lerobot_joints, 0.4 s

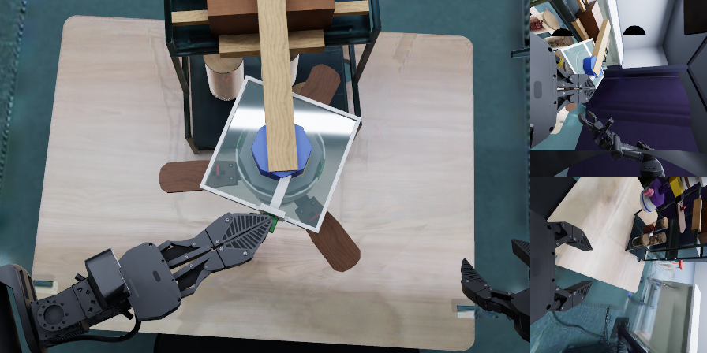R joints 11 -100 59 -135 -63 -14 -28, 272 -294 164, 58 27 -77, 42 -91 1, 79. L joints -16 102 -66 -151 45 -25 9, 265 65 428, 52 -84 -17, -85 -53 0, 0. Camera 167 53 1206, 20 1 -98, 6 -100 0
{"right_j1.pos": 10.7, "right_j2.pos": -100.4, "right_j3.pos": 59.4, "right_j4.pos": -135.2, "right_j5.pos": -63.2, "right_j6.pos": -14.2, "right_j7.pos": -27.7, "right_grip.pos": 74, "left_j1.pos": -16.2, "left_j2.pos": 102.2, "left_j3.pos": -65.9, "left_j4.pos": -151.4, "left_j5.pos": 45.4, "left_j6.pos": -24.7, "left_j7.pos": 8.9, "left_grip.pos": 0}

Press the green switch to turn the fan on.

{"right_j1.pos": 10.7, "right_j2.pos": -100.4, "right_j3.pos": 59.4, "right_j4.pos": -135.2, "right_j5.pos": -63.2, "right_j6.pos": -14.2, "right_j7.pos": -27.7, "right_grip.pos": 74, "left_j1.pos": -15.9, "left_j2.pos": 101.2, "left_j3.pos": -66.1, "left_j4.pos": -150.2, "left_j5.pos": 44.6, "left_j6.pos": -24.7, "left_j7.pos": 9.0, "left_grip.pos": 0}
